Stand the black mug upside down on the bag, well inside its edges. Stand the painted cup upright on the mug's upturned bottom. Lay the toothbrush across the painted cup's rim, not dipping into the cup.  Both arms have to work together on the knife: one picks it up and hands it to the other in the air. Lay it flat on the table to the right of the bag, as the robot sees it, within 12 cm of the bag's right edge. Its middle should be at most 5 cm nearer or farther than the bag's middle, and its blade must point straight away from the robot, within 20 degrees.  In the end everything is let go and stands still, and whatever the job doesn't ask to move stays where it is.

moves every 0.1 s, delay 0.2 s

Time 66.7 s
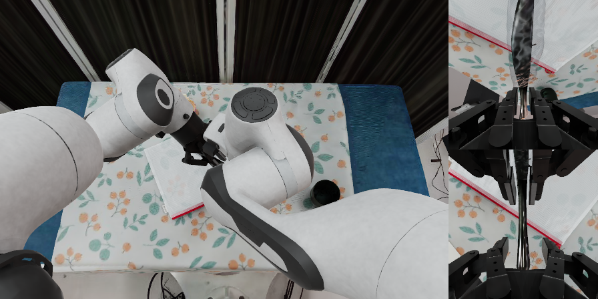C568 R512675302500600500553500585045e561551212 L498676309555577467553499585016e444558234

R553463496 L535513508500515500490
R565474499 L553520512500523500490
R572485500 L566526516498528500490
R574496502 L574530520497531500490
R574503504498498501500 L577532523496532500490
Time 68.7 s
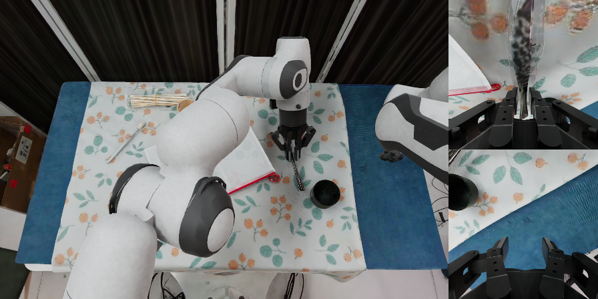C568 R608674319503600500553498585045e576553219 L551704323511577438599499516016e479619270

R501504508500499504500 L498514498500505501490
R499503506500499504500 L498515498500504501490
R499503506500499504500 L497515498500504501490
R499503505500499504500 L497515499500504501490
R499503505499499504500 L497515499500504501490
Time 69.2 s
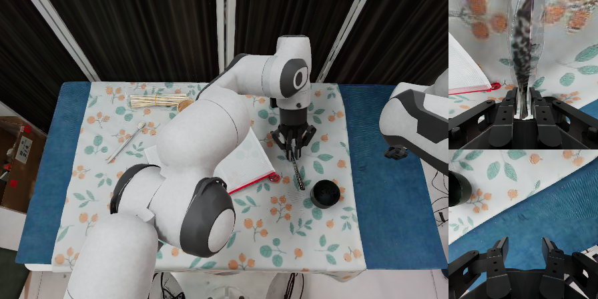C568 R609674320503600500553498585045e577554221 L551703323511577438599499516016e479620270

R499503505499499504500 L497515499500504501490
R499503505499500503500 L497515498500504501490
R499504505499500504500 L497515498500504501490
R499504505499500504500 L498514499500504501490
R499504505499500504500 L499511500501503500490
R499504505499500503500 L499508501501503500490
R499504505499500503500 L499507501
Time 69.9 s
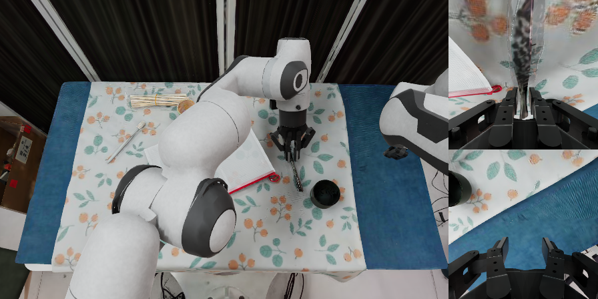C568 R609674320503600500553498585045e577554221 L551705322510577437599500515016e479620270

R500503504499499503500 L499507501
R499503503499499503500 L499507501
R499502502499499503500 L499507501
R499502502 L499507501
R499502502 L500506501
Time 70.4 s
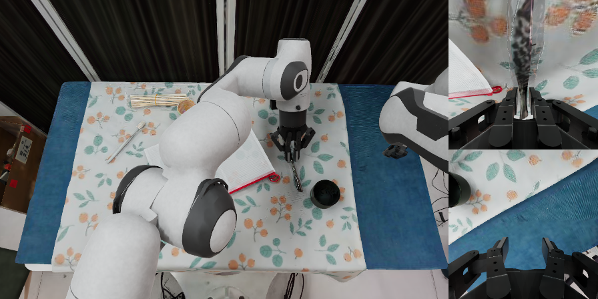C568 R609675321503600500553499585045e577554222 L551706322509577437599499514016e480621270

R499502502 L500504501
R499502502 L500502501
R499502502
R500502502
hold
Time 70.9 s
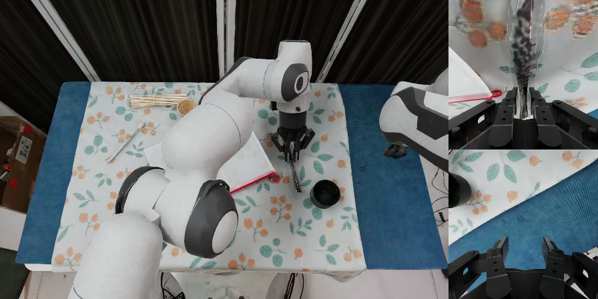C568 R609675321501600500552499585045e577554223 L551707322509578438599499513016e480622269

hold
hold
hold
hold
R500498499
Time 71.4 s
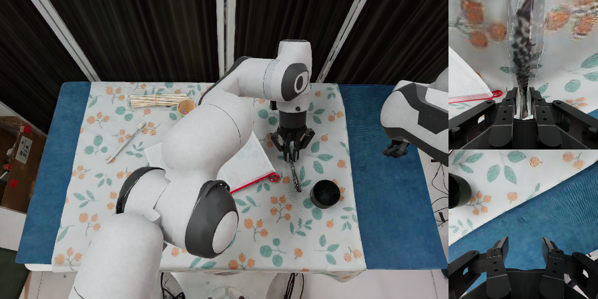C568 R609676322500600499552501585045e577555224 L551707322508578438599499512016e480623269

R500498499
R500498499 L499502500
R499499499 L500505500
R499499499 L500507500
R499499499 L500509500
R499499499 L501510500
R499499499 L501510501
R499499499 L502509502
R499499499 L502509502
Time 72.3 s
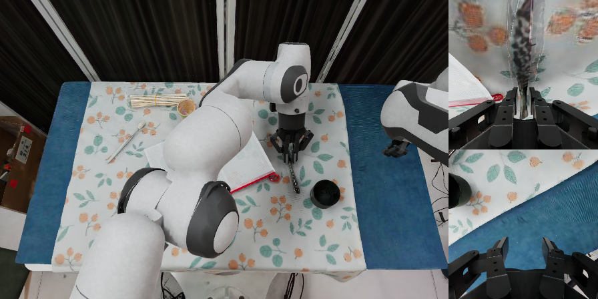C568 R609676322500600499552501585045e577555224 L550710322508577437599500512016e481624269

R499499499 L501511501
R499499499 L501512501
R499499499 L500513501
R499499499 L501512501
R499499499 L500500500
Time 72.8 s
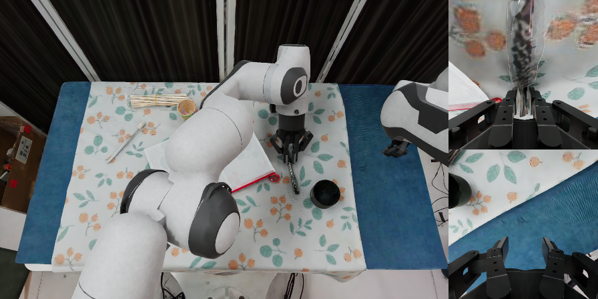C568 R609676322500600499552501585045e577555224 L550711322508577437599500512016e481626269

R499499499
R499499499
hold
R494499495501503500491 L500500500500500500540e500500500
R488500492501506500491 L500500500500500500540e500500500
R473500484501515500491 L500499500500500500540
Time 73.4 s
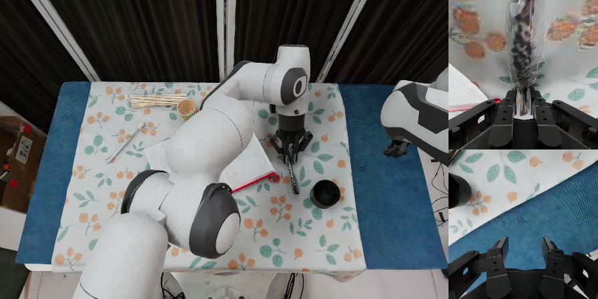C568 R609676322500600499552501585044e577554223 L550711322508577437599500512016e481626269

R460499477501522500500 L500498500500500500540
R446497470501528499500 L500491502500500500540
R438495465502531498500 L500484504500500500533
R436494461502533497500 L497469507501500500520
R437494459502535497500 L494457510503500500508
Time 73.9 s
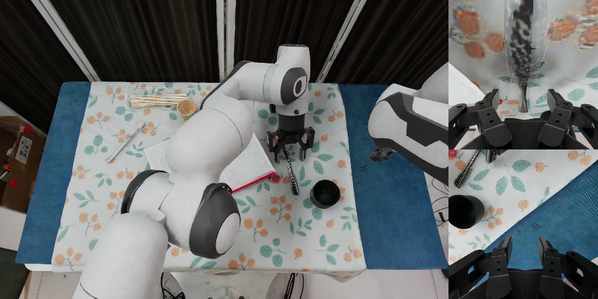C568 R593676314498600497576504565035e575552216 L550710323508578437599500512081e481625269

R439499458503536496500 L484447515506501501500
R441503459503536496500 L472439518509501502500
R449515463503534496500 L453440521511501503500
R457524468503531496500 L439445521513502503500
R473531478503524496500 L426455521514502503500
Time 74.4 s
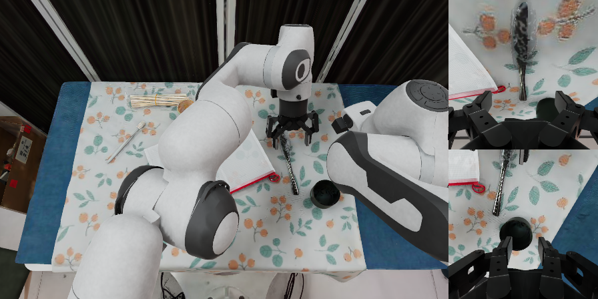C568 R571677301498600497596503528035e572550205 L547695331508583445599498512085e478616269

R484534486502518497500 L419464519514502503500
R494529495502511498500 L415473517514502503500
R499524501502506498500 L415479516515501503500
R500519505501503498500 L415485515515501503500e465437470
R499515506 L416488514515501503500e469443469
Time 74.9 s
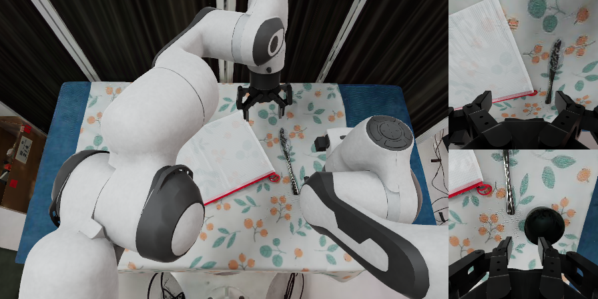C568 R564686293499600499600501507035e570549203 L522681345506593463600498509085e465594266

R499511506 L416492514516501504500
R499509507 L418495514516501503500
R499507507 L421502513515501503500
R499507507 L423508512515501502500
R499507507 L433518508513501502500
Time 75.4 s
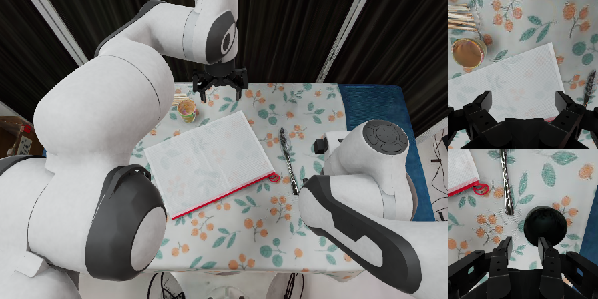C568 R564688293499600498600501506035e570550205 L492678358502599483600499506085e455581260

R499507507 L443526505512501501500
R499507507 L460530498509500501500
R499507507 L474532493506500501500
R499506506 L486525489503499500500
R499505504 L494519489
